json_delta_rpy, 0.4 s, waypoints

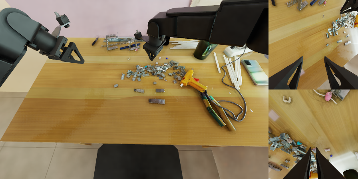R 642 -64 31, -1 -1 -100, 81 -58 0, 13. L 522 248 132, 20 -41 -89, -43 -85 29, 60. Base. Camera 220 26 431, 50 0 -86, 0 -100 0

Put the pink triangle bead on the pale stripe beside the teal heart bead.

{"right": {"position": {"x": 0.5, "y": -2.0, "z": 2.6}, "rotation": {"roll": 0.4, "pitch": 0.0, "yaw": -0.2}, "grip": 0.09}, "left": {"position": {"x": -0.2, "y": -0.1, "z": 0.0}}}
